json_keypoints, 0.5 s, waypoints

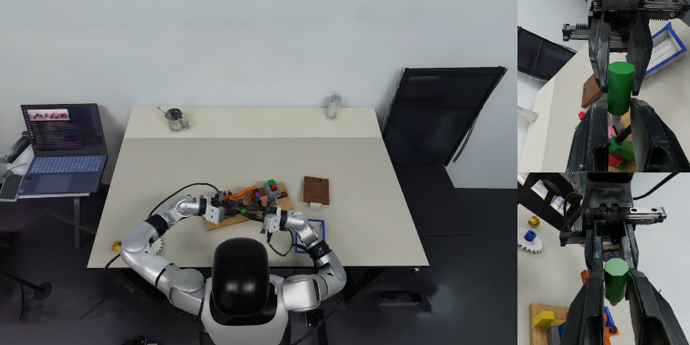R 265 6 223, 20 98 5, 70 -18 69, 14. L 278 18 212, 10 -95 -29, -70 14 -70, 14. Camera -180 -18 1068, 57 -2 -82, 0 -100 2
{"right": {"points": [240.5, -111.9, 217.0, 252.5, 8.6, 211.0, 276.6, 2.4, 234.8]}, "left": {"points": [266.2, 132.4, 247.2, 265.5, 20.7, 200.2, 289.7, 15.7, 224.1]}}

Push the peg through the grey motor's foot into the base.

{"right": {"points": [240.1, -110.7, 217.1, 257.0, 8.5, 216.0, 271.0, 5.0, 229.8]}, "left": {"points": [266.2, 132.8, 247.0, 259.4, 22.4, 193.6, 295.9, 14.9, 229.8]}}
